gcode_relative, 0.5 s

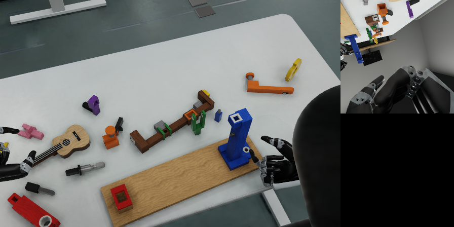R 367 -149 93, 93 36 4, -19 57 -80, 38, tips -46 120 180, -50 179 197, -52 124 145, -72 130 134, -91 136 124. L 432 362 215, 50 -85 -15, 84 45 29, 51, tips 51 104 186, 54 188 196, 55 125 144, 76 130 135, 96 133 126. Camera -14 172 858, 56 -15 -82, -26 -97 0

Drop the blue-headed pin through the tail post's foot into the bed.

T1 G91 G1 X14.8 Y-0.7 Z8.8 A-11.4 B-15.5 C8.8 S43.7
T2 G91 G1 X0.0 Y0.0 Z0.0 A0.0 B0.0 C0.0 S55.9
